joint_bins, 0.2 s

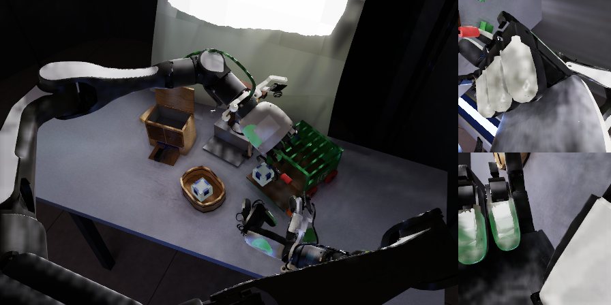R joints -68 -68 67 -44 62 -156, 370 -95 76, 88 36 -32, 40 -91 7, 90, tips 27 131 77, 29 17 88, 26 77 6, 42 73 -5, 58 70 -17. L joints 4 -89 90 117 -62 0, 450 -63 173, 10 -1 -100, -44 -90 -3, 25, tips 19 -93 72, 21 -47 86, 10 -74 11, 26 -74 1, 43 -74 -10. Camera -126 -221 880, 57 27 -77, 41 -91 0

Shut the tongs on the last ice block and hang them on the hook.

128 128 128 128 128 128 255 128 128 128 128 128 128 128 128 128 128 128 128 128 128 128 128 128 128 128 128 128 0 128 128 128 128 128 128 128 128 128 128 128 128 128 128 128
